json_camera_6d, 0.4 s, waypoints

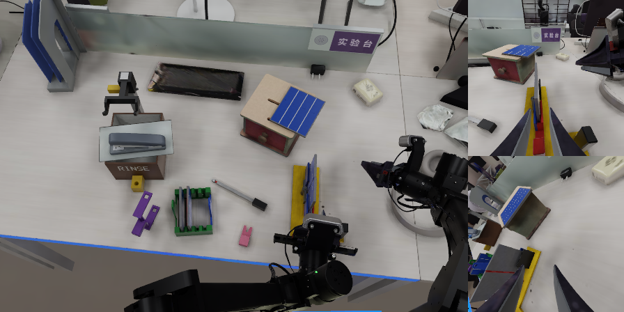R 326 22 935, -60 -37 71, 75 6 66, 39. L 184 130 871, 19 -76 62, 98 16 -10, 25. Camera 953, -1 -44 -90
{"right": {"position": [0.326, 0.022, 0.935], "rotation": [0.287, -0.928, -0.238, 0.747, 0.061, 0.662], "gripper": 0.039}, "left": {"position": [0.184, 0.130, 0.871], "rotation": [0.025, -0.626, -0.780, 0.982, 0.162, -0.099], "gripper": 0.025}}

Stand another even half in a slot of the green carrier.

{"right": {"position": [0.296, -0.028, 0.922], "rotation": [0.589, -0.806, -0.058, 0.479, 0.290, 0.829], "gripper": 0.040}, "left": {"position": [0.179, 0.128, 0.876], "rotation": [0.029, -0.620, -0.784, 0.993, 0.110, -0.050], "gripper": 0.024}}
